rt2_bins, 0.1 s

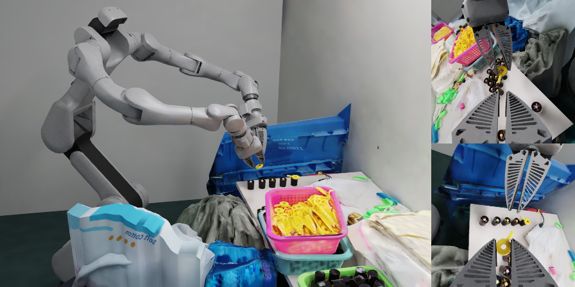R 611 81 164, 14 64 -76, 82 35 45, 29. L 597 170 183, 36 -61 -71, -88 3 -47, 14. Camera 1068 -1665 907, -32 88 -34, 94 34 0

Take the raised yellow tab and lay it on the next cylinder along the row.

0 126 130 127 127 127 130 214 127 127 128 129 127 125 223
